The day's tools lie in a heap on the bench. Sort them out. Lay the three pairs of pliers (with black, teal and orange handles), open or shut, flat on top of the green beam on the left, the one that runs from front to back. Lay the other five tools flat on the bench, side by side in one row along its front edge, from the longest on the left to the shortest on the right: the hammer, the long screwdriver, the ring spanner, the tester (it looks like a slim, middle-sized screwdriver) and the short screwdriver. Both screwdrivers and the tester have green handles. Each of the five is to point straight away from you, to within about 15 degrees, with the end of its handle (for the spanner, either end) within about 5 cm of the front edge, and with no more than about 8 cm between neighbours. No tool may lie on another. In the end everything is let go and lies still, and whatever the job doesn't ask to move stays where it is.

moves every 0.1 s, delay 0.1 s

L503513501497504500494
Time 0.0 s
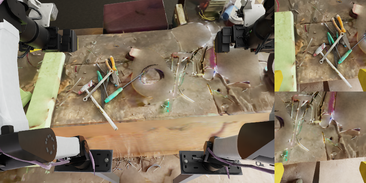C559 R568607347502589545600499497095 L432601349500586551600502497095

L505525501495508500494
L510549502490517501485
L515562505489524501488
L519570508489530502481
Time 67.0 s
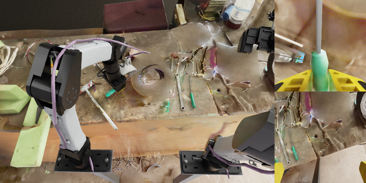C559 R585607342513589543596499473094 L468671356499600502566502425019

L499489497
L497496493497500501490
L498497494
L499497497
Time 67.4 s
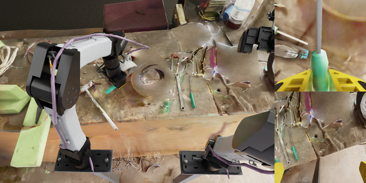C559 R585607342513589543596499473094 L468668357499600501566502425019

L500497498
L500497499
L500497500
L500497501
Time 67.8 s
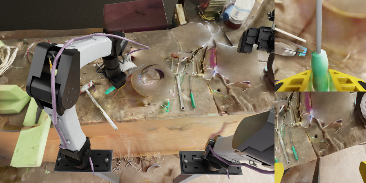C559 R585607342513589543596499473094 L468668356498600500566501425019

L500498501
L500498501
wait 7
L511499498500495500490
L522500496500491500490
L542501492500482500490
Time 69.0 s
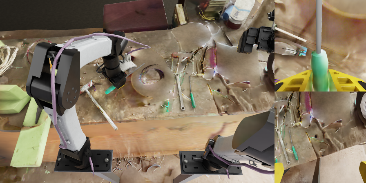C559 R585607342513589543596499473094 L469667356498600500567501426019

L557504487500475500490
L567508484498468500490
L569513483497462501490
L569515483496458501490
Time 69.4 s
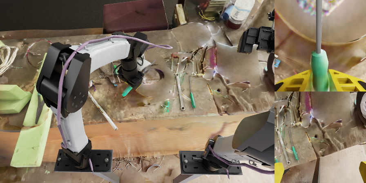C559 R585607342513589543596499473094 L488665352500600503579502439019

L569514482496457502490
L565514482496458502490
L561516482496459502490
L548522483496464503490
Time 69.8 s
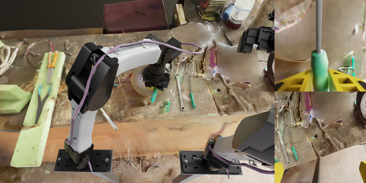C559 R585607342513589543596499473094 L513667348501600503595500469019

L538528485495468503490
L520533488495477504490
L507536492496485504490
L500528495497491503490
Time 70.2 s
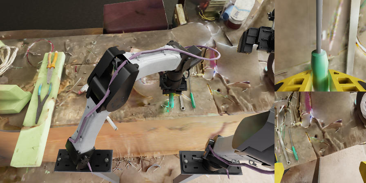C559 R585607342513589543596499473094 L526672344501600501600499494019

L499522496498495502490
L498519496497497502490
L496519495497498503490
L495519494497498504490
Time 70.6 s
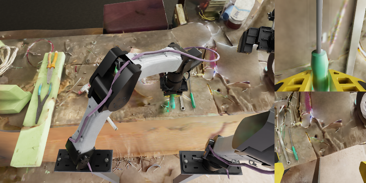C559 R585607342513589543596499473094 L527673344501600501600499500019

L495519494497498504490
L496517494497499503519
L497511495498500502519
L500504498499500501516
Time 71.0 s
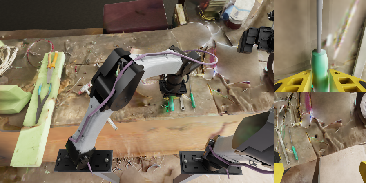C559 R585607342513589543596499473094 L526677343499600500600501501028

hold
hold
hold
hold
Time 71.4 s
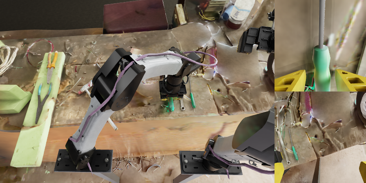C559 R585607342513589543596499473094 L526678343498600499600502501036

hold
hold
L500498500
hold
hold
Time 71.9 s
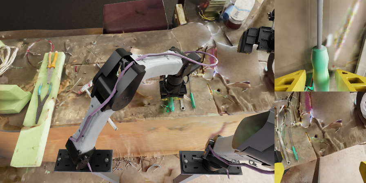C559 R585607342513589543596499473094 L526678343498600499600502501036

hold
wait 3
L500490500
L500480500
L501470501
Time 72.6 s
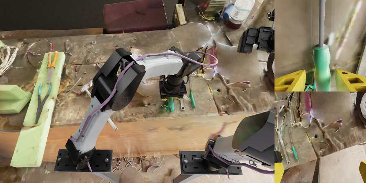C559 R585607342513589543596499473094 L526677342498600499600502501036

L500464500
L482465499501497499500
L463467497502493500500
L439472497503488500500
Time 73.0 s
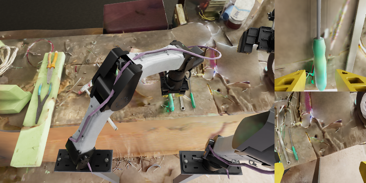C559 R585607342513589543596499473094 L525671342498600499600502502036

L424477501505483499500
L417485506507481499500
L419490509508481499500
L422493510510482500500
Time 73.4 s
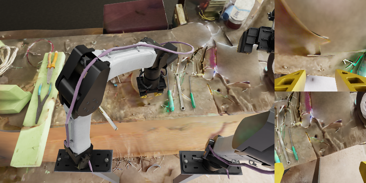C559 R585607342513589543596499473094 L501665340496600498598504518036

L422495509510482500500
L421495508510483501500
L420495508510484502500
L419495507509486503500
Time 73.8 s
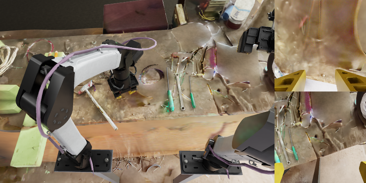C559 R585607342513589543596499473094 L475663341496600502591503541036

L418497505508487504500
L422500506507488504500
L426503507507490505500
L450510512506496504500
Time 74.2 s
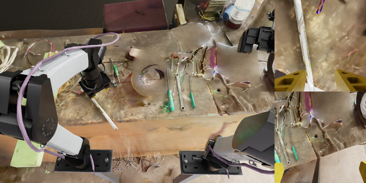C559 R585607342513589543596499473094 L449663342494600504581502559036

L470516516505500504500
L488513514504503503500
L493511509503503503500
L494505504503502502500
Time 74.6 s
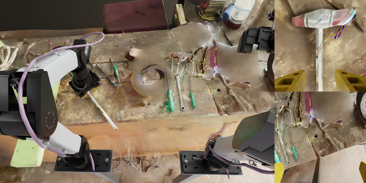C559 R585607342513589543596499473094 L440666346493600507578502562036

L494503502503502502500
L494503501502502502500
L494503500502501502500
L495501501
